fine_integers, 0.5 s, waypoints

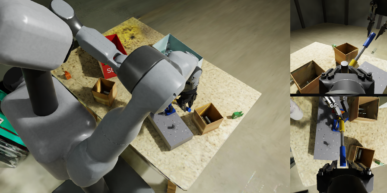R 481 -222 236, 19 -7 -98, 97 -12 20, 31. L 525 -76 175, 44 -77 -47, -87 -50 0, 22. Camera -48 -480 1045, 43 44 -79, 71 -70 0
48064,-22152,23578,22164,19606,1411,3116,52545,-7553,17547,20064,-11623,12065,2201

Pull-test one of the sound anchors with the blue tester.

47703,-24657,23847,22684,19495,1244,3204,51836,-10671,18313,19841,-11606,12222,0
